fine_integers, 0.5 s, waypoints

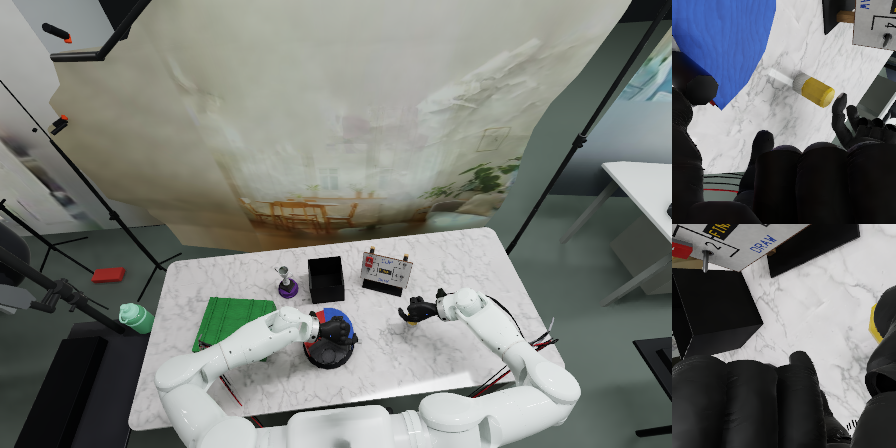R 438 -309 145, 50 1 -87, 4 -100 1, 62, tips -14 -100 206, -11 -178 205, -9 -122 125, 3 -126 100, 12 -120 79. L 355 -41 164, 25 -21 -95, -7 -98 20, 61, tips -40 102 222, -31 174 205, -22 124 120, -8 125 110, 5 126 101. Camera -46 -7 1296, 62 -4 -78, -10 -99 -3
43846,-30882,14467,-30307,-616,-8059,6203,-1376,-10047,20635,-1065,-17798,20518,-937,-12168,12531,277,-12609,10023,1170,-12047,7914,35520,-4133,16369,29089,-693,3738,6136,-4042,10242,22154,-3141,17421,20515,-2211,12438,12020,-801,12542,11042,461,12596,10147

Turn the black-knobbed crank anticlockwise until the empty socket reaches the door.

43191,-32187,13541,-30336,-1453,-7016,6545,-1336,-10081,20627,-1034,-17757,20511,-937,-12169,12531,277,-12610,10023,1170,-12047,7914,35561,-4140,16387,29089,-694,3742,6355,-3984,10304,22152,-3100,17375,20505,-2214,12440,12017,-801,12542,11041,461,12596,10147
